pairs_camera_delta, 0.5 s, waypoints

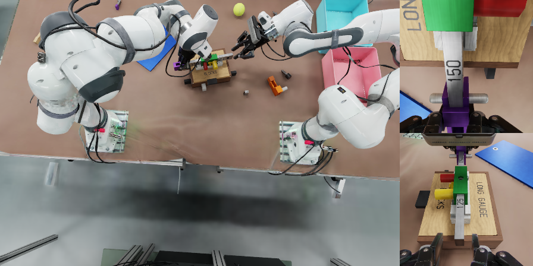R 179 -408 1010, -70 26 66, -17 -96 20, 41. L -104 -346 1026, -40 26 88, 21 96 -19, 27. Camera 1035, 0 -22 -98

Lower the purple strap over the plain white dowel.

R: position x=+1 y=+0 z=+0 rotation rx=-0.2 ry=-0.3 rz=+0.1 grip=-1 | L: position x=-10 y=+2 z=-4 rotation rx=-0.3 ry=-1.1 rz=+0.1 grip=-27
